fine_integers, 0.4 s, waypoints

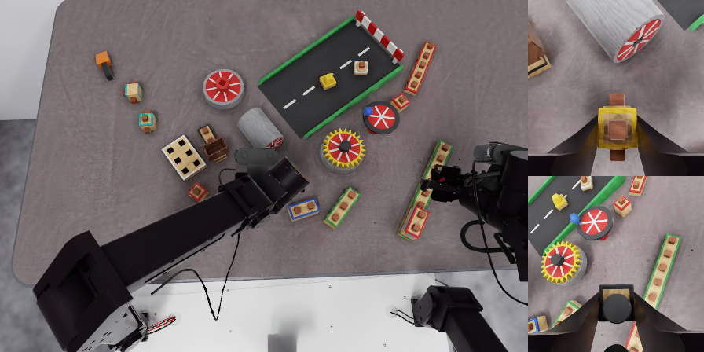R 244 -303 176, 62 8 -78, -14 -97 -21, 31. L 288 26 46, 50 -3 -86, -6 -100 1, 31. Camera 76 32 765, 30 -1 -95, -5 -100 0
24403,-30258,17605,-28131,3091,-9616,3073,28826,2625,4637,30132,-848,8108,3097

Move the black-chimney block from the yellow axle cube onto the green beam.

24497,-33488,19089,-29560,1941,-11766,0,29326,2729,2541,30074,-430,8595,0
